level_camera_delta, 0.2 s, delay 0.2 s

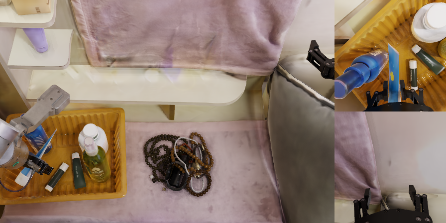R 291 566 445, -11 26 96, 99 0 11, 71. L -281 824 344, -2 95 30, 85 17 -50, 22. Camera 894, 0 87 49, 100 0 0

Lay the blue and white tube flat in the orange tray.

L498531506487498511478
